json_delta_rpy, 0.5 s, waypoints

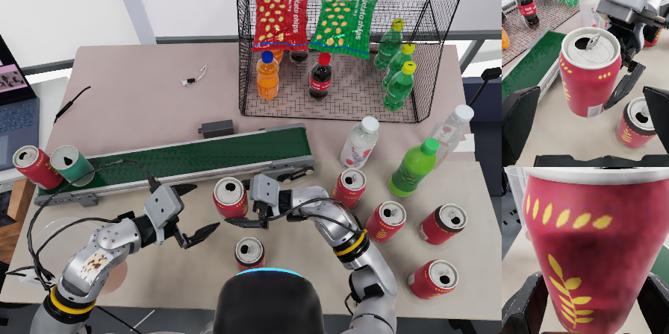R 293 77 161, 4 97 -23, 100 -3 6, 66. L 254 120 238, 55 -74 -40, -82 -57 -7, 82. Camera 10 -6 853, 47 6 -88, 4 -100 -4

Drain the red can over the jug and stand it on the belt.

{"right": {"position": {"x": 1.6, "y": -0.7, "z": 0.3}, "rotation": {"roll": 0.1, "pitch": -0.1, "yaw": -0.3}, "grip": 0.61}, "left": {"position": {"x": 6.4, "y": -7.3, "z": -4.6}, "rotation": {"roll": 0.0, "pitch": -0.1, "yaw": 0.0}}}
